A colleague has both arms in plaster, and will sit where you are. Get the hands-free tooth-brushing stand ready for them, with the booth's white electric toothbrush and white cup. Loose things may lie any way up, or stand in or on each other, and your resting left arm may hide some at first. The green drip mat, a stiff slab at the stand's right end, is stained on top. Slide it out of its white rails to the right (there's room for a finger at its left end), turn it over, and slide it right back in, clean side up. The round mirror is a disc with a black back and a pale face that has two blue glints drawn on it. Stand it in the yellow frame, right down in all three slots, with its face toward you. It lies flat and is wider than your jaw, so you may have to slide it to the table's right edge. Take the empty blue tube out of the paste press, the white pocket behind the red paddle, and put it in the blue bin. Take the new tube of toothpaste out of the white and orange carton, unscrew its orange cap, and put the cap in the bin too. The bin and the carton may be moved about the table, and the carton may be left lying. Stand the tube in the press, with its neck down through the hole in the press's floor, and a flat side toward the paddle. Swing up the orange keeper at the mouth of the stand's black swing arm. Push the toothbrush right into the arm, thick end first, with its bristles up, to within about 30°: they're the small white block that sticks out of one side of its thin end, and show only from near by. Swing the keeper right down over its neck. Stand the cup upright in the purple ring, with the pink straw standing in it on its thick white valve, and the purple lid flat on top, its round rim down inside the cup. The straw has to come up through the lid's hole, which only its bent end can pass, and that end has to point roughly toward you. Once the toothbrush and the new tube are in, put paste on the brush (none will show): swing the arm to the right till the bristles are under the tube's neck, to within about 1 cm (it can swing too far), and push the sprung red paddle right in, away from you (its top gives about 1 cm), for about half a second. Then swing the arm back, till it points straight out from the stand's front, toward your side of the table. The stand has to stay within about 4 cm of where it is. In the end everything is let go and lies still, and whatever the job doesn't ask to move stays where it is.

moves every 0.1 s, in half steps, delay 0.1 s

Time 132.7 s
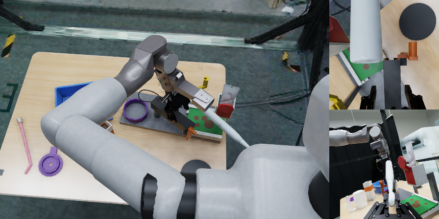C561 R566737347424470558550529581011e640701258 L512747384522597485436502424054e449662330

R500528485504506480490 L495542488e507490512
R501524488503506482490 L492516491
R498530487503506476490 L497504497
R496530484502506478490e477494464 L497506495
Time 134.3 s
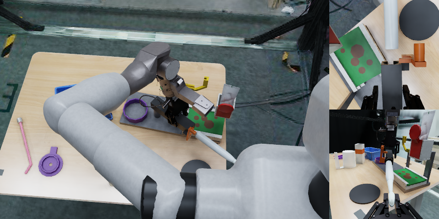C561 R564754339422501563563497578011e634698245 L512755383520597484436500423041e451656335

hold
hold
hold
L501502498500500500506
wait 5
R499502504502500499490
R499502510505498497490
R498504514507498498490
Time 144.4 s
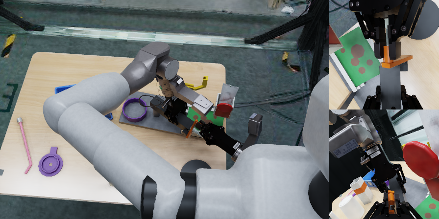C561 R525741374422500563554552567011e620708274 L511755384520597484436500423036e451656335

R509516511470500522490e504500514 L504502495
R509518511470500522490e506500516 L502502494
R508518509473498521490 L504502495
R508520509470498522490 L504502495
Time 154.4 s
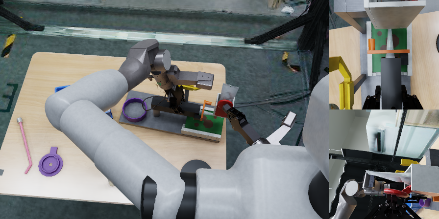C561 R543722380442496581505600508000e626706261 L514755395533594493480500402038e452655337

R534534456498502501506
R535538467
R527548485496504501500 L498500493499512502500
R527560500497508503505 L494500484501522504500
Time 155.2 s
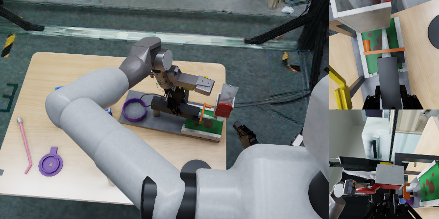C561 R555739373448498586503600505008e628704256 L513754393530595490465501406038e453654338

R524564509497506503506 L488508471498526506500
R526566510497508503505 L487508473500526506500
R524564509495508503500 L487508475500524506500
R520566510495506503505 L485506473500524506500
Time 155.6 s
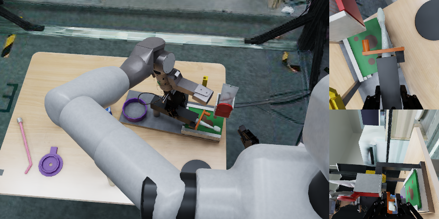C561 R562754376455499589502600503015e624706261 L511754390524596487447502415038e453653338

R519566512497506503505 L483506474502526507500
R515562513497506503500 L482508476500524506500
R481548513 L478508475500528506500
R454540515498502501500 L474508474502534507500
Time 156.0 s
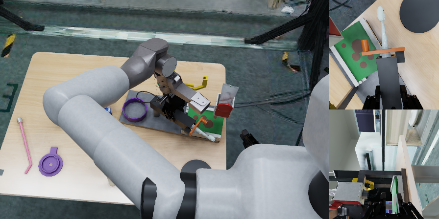C561 R566765378459500591500600501020e619707268 L509754387519597486434502425038e452652338

R459520511 L471506472504536507500
R476504503 L471506472504536507500
R492498498 L470506474504536507500e492480498
R493500496e512500510 L469506478505536506500e493482496
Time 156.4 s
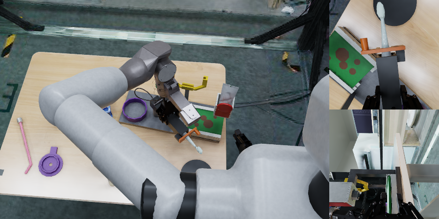C561 R561770380461501592500600499020e613708275 L504754383510599486415501447038e451649337

R491500495e514500510 L466506480505536506500
R489498495 L466506482505534506500
R493498496 L468506482505536504500
R494498498 L467506484505536504500
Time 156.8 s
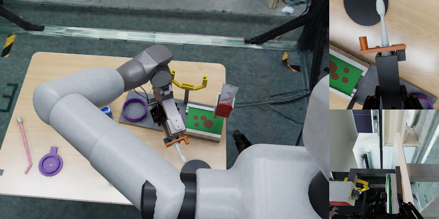C561 R561770380460501592500600499020e615708276 L499754381504599490404501471038e449647336

R492498498 L467506486505534504500
R492498498 L466506488505534504500
R493498496 L478506489501520502500
R493498496e510500509 L480506490502516501500
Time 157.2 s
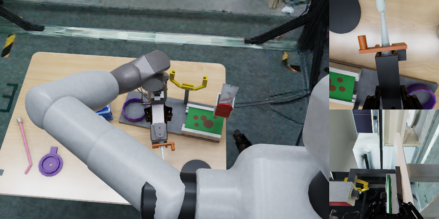C561 R561770380460501592500600499020e615708276 L494754380501600494400501494038e446645333

R493498496e511500512 L479506492504522501500
R490496497 L476506491503522503500
R492496498 L486506492499512502500
R494498498 L486506492500510500500
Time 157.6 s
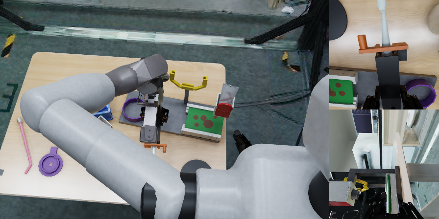C561 R561771380460501592500600499020e617708277 L491754380500600498400500509038e444645331

R494498498 L483506493502516501500
R492498498 L479506494502518501500
R493498496 L481506494502516501500
R493500496 L486506492499508502500
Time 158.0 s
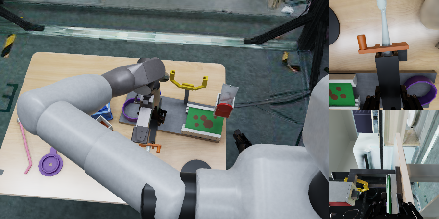C561 R561770380460500592500600499020e617708277 L488754380501600501402500520038e443645330

R493500496e506500508 L492506491
R493500496e506500508 L495506490
R491498495 L494506492
R495498496 L496506493
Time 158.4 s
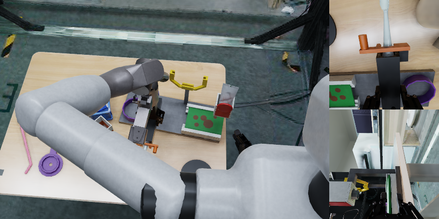C561 R561770380460501592500600499020e618708278 L488754380500600501403500522038e443644329

R495498496 L496506493
R495498496 L494506492
R493498496 L494506492
R493498496 L496506493
R493498496 L496506493
R495500496 L494506492
R495500496 L494506492
R495500496 L496506493
R493500496 L496506493
R493500496 L494506492498500501511
R495500496 L494506492498500501511
R495500496 L497506491498500501507
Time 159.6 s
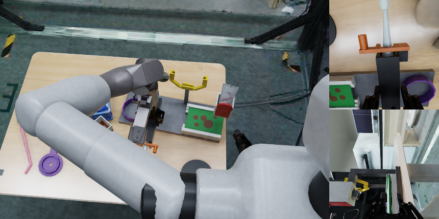C561 R561770380460500592500600500020e618708278 L487755380500600501402500522044e443644329

R493500496 L497506491
R493500496 L496506493
R495500496 L496506493
R493498496 L497506491
R493498496 L509472498497502497500
R493498496 L520438504497502495500
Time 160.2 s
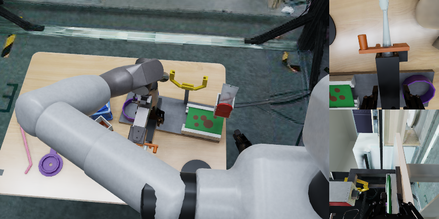C561 R561770380460501592500600499020e618708278 L488754380501600500403501522047e443644329

R493500496 L539460524499500489483
R495500496 L558496538498500485483
R493500496 L555516533496500486489
R493500496 L555520531496500486483
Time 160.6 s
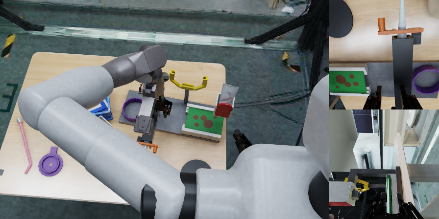C561 R561770380460500592500600500020e618708278 L495748384508600499403508522034e444643331

R493500496 L557522532496498484485
R495500496 L556520529496500486491
R495500496 L546534526495500488489
R495500496 L545548524497500489491
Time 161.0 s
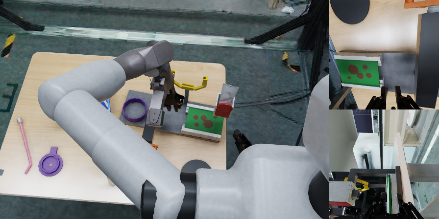C561 R561770380460500592500600500020e618708278 L508752392520598496404520522015e452647339

R495500496 L537550517497498491495
R495500496 L523554507497498495494e539522524
R494498498 L508558502498500499494e532520518
R494498498 L494558492
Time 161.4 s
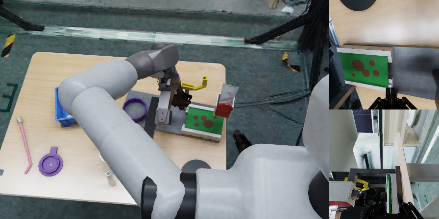C561 R561770380460500592500600500020e618708278 L515760396526596496406527521000e460653344

R496500499 L495548490
R496500499 L497538489
R496498499 L497532491
R496498499 L498528491
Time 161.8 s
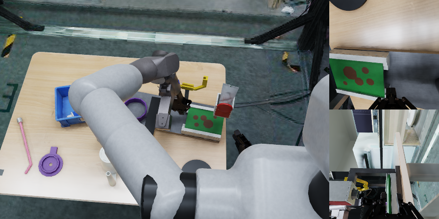C561 R561770380460501592500600499020e618708278 L515767396526597495406526521000e463656345

R496498499 L498526491
R496498499 L497524489
R496498499 L501520488
L506516487
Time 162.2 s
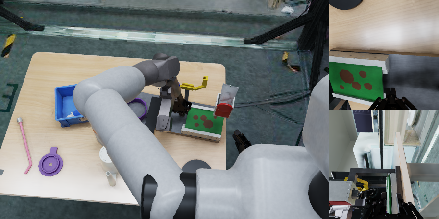C561 R561770380460500592500600500020e618708278 L515771396526597495406526521000e465658346

L510514488
L505510491
L500508492
L496508493
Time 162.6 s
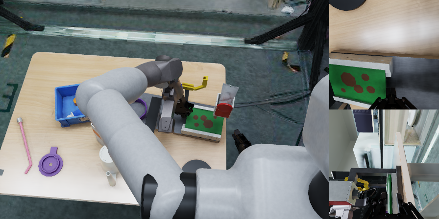C561 R561770380460500592500600500020e618708278 L517772395526597495406526521000e466659346

L498506493
L498506493
L498506493
L498506493
L498506493
L498506493
L497504495
hold
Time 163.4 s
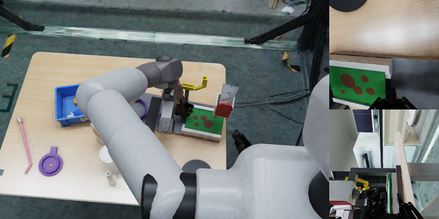C561 R560770380460500592500600500020e618708278 L517773395525597495406526521000e466659346

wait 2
L520500496498500491500
L540500491496500484500
L529500494497500489500
L528498498499500489500
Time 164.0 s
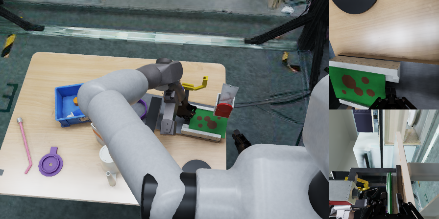C561 R560770380460500592500600500020e618708278 L521773393531595493407531521000e467660346

L532496499500498487500
L536496498500498487500
L522496502498500493500
L520496504500500494500
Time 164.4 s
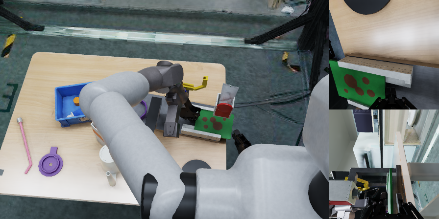C561 R560770380460500592500600500020e618708278 L526774391537593491410538520000e468662346

Re507500511 L520494504500500492500
Re509500511 L521494500500500492500
L520494504500498494500
R503496505 L522494502500500494500
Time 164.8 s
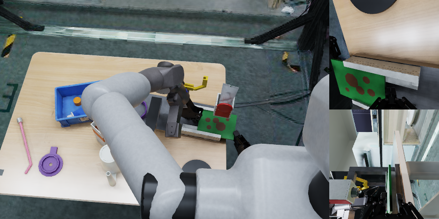C561 R560771379460501591500600499020e619708278 L528774391540591491411541520000e469662346

R503498503 L522494502498500491500
R503498503 L518496503500500494500
R503498503502502499479 L509496505
R505498504502502499479 L507494506
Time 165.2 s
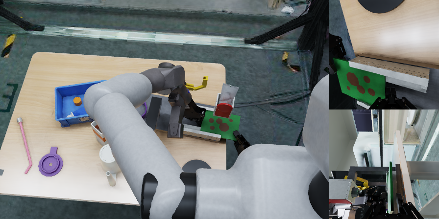C561 R560770379460500591500600499015e619708279 L531774390543590490413545519000e470663346

R503500505500500500490 L507494506
R501498504 L507494506
R503498505 L507494506
R503498503 L507494506
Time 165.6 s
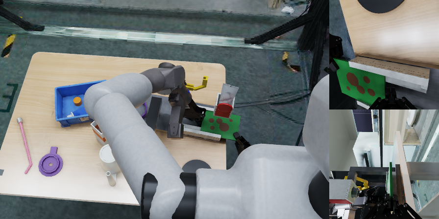C561 R560770379460500592500600500005e619708279 L531774390543590490413544520000e470663346

R501498502 L507494506
L505496504
L503496503
L504498501
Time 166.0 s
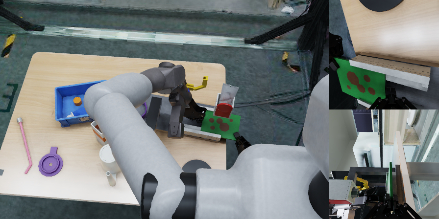C561 R560770380460500592500600499005e620708278 L531773391544590490413545520000e469663346

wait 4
R521498498 L489472503501500504500
R542498494 L473446507502500509500
R558500488 L462430514503500511500
R540500491 L474456511504500507500
R547500491 L493454496502496492514
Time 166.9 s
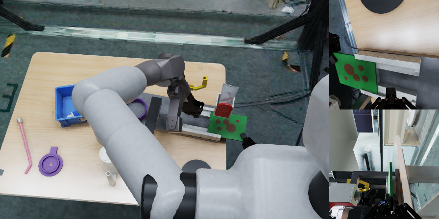C561 R567770378459500591500600500005e625708276 L528764392539592491410540520000e464657345

R560500487 L497442480499492481506
R556502487 L493450489498494485500
R549492475501496502496 L503468482499494481500
R551482461500490508496 L513476470499490475505
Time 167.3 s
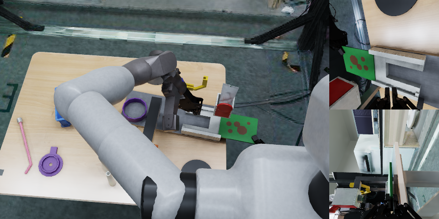C561 R576770377459500591500600500005e630707274 L528755390547588492414548517004e457654341

R548486464500492506496 L503488468499490481505
R521476465501484511496 L509490463499488477506
R497458460501474519496 L519486458499486468505
R487452465500470521496 L515490448497486468507
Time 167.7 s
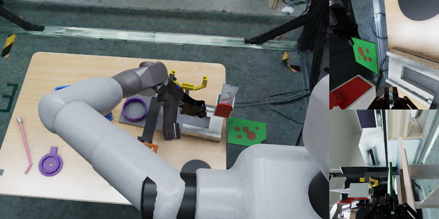C561 R582765369449496586491600499005e640704270 L532750384565576497425565510008e449654334

R479452473499470523496 L515490448497486468505
R475450480501470523496 L515490448497484468507
R475450484504472522496 L515492448497486468505
R487470494502482513496e504500507 L506498464497492482500
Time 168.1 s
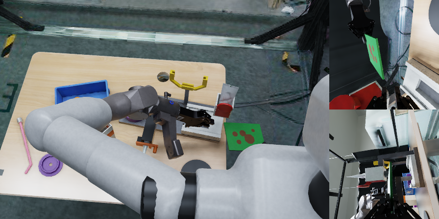C561 R577755363433486573474597496005e647701271 L537746374582557505443582503016e444657326

R498492499501494502496 L505500468496492484505
R505500504 L509492469498490479505
R502504499 L508498465497492480500
R502502499 L501504477498494491500
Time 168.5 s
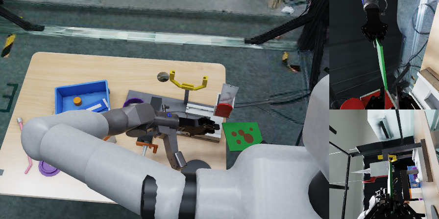C561 R576752363430483569472596495005e647701272 L540744369590543510457590499022e442659322

L500504479498496493500
L502502480498496491500
L502504480497496491500
L502504480496496493500
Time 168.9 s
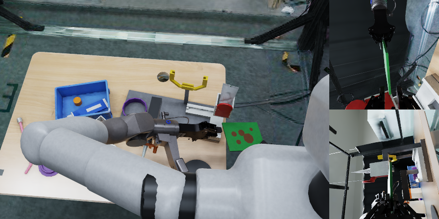C561 R576752363430483569472596495005e647701272 L542742366592536513464593498022e441661320

L501504482498496493500
L502504480498496493500
L502506480498496493500
L501506484
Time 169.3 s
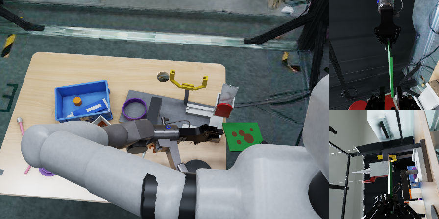C561 R576752363430483569472596495005e647701272 L543741364594530516470595497022e441662319

L497508489
L496508493
L496508493
L496508493
L496508493
L496508493
L496506493
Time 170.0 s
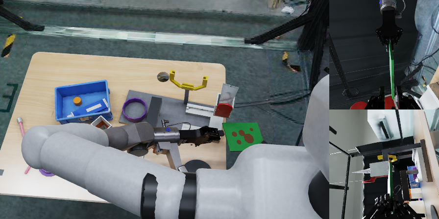C561 R576752363430483569472596495005e647701272 L543741363594529517472596496022e441663319

L497504495
L499502498
L499502498
hold
L498502499
L498502499
L498502499
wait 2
L514508502
L525510505
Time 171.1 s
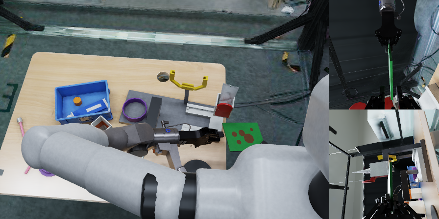C561 R576752363430483569472596495005e647701272 L543742362594529516471596495022e442663319

L526506504
L522506504
L519506506
L519504506
